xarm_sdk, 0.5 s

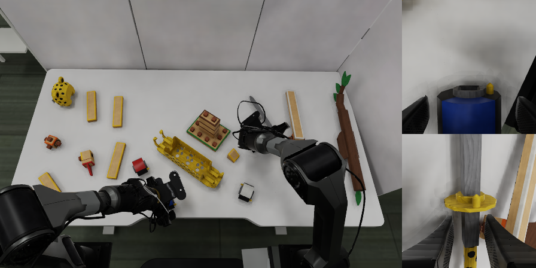R 392 -272 28, 35 -59 -73, 34 -64 69, 29. L 163 93 29, 13 -23 -97, -91 -42 -2, 79. Camera 4 -2 856, 43 -1 -90, 2 -100 2
right.set_servo_cartesian([392.0, -271.7, 28.5, 136.7, -1.3, 28.9])
right.set_gripper_position(247)
left.set_servo_cartesian([163.3, 93.1, 29.0, -178.8, -15.0, -65.5])
left.set_gripper_position(682)

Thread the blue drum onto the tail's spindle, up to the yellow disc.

right.set_servo_cartesian([394.9, -268.4, 35.5, 137.3, -2.8, 28.8])
right.set_gripper_position(0)
left.set_servo_cartesian([168.2, 93.8, 32.0, -178.5, -15.0, -65.2])
left.set_gripper_position(199)
